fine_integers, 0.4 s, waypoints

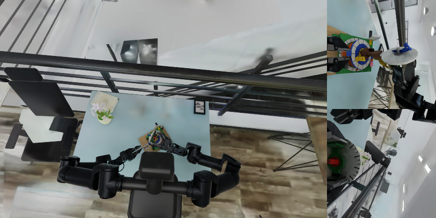R 289 40 294, 38 92 -6, 86 -33 38, 68. L 222 151 182, 62 -74 -25, -76 -64 1, 12. Camera 72 -22 1427, 37 1 -93, 8 -100 2
28934,3956,29392,-13924,-13940,-17166,6794,22171,15141,18176,19434,-8923,14960,1188

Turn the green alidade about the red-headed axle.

28803,3982,29277,-13258,-15151,-17968,2733,22172,15133,18182,19434,-8925,14967,1160
